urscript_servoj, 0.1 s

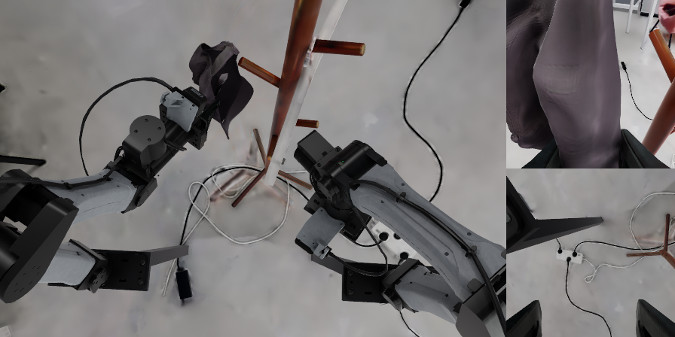R joints 42 88 56 -74 -8 -105, 120 -172 1074, -30 -9 -95, 53 81 -24, 63. L joints -30 97 25 55 3 1, 355 96 1093, 79 -52 -31, -55 -84 0, 35. Camera 87 -11 1833, 17 1 -98, 5 -100 0
servoj([0.7329, 1.5291, 0.9730, -1.2984, -0.1381, -1.8250]) # right
rq_move(93) # right
servoj([-0.5167, 1.7015, 0.4317, 0.9551, 0.0595, 0.0149]) # left
rq_move(165) # left

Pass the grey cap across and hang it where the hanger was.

rq_move(91) # right
servoj([-0.5366, 1.7002, 0.4902, 0.9234, -0.0108, -0.0013]) # left
rq_move(178) # left
